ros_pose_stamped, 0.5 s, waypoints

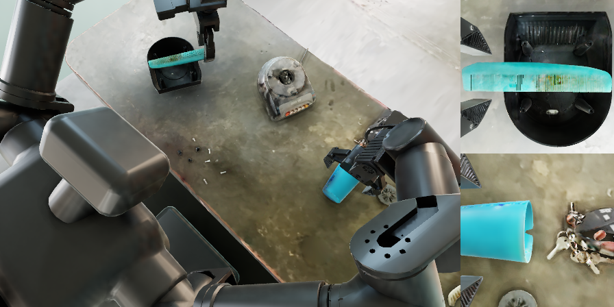R 488 -285 33, 9 0 -100, 7 -100 1, 103. L 491 265 73, -7 4 -100, 48 87 0, 59. Camera 94 -235 845, 26 26 -93, 70 -71 0
right_pose: {position: {x: 0.4883, y: -0.2847, z: 0.0328}, orientation: {x: 0.998, y: 0.037, z: 0.044, w: 0.002}}
right_gripper: {position: 0.1030}
left_pose: {position: {x: 0.4907, y: 0.2647, z: 0.0731}, orientation: {x: -0.250, y: -0.967, z: -0.011, w: 0.039}}
left_gripper: {position: 0.0589}

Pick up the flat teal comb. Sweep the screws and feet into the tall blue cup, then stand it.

right_pose: {position: {x: 0.4881, y: -0.2835, z: 0.0270}, orientation: {x: 0.998, y: 0.037, z: 0.044, w: -0.001}}
left_pose: {position: {x: 0.4906, y: 0.2642, z: 0.0724}, orientation: {x: -0.250, y: -0.968, z: -0.009, w: 0.035}}
left_gripper: {position: 0.0576}
